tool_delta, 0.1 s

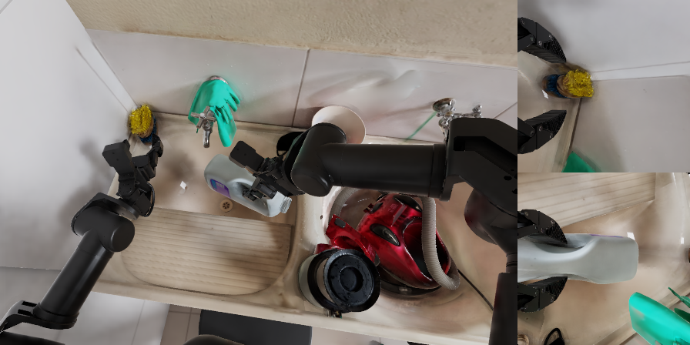R -21 695 275, -35 90 28, 50 -7 87, 54. L -376 658 412, -25 30 92, 97 1 26, 78. Camera 757, 0 91 41, 100 0 0

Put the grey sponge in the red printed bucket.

R482511569500497494461 L499500500500500500501
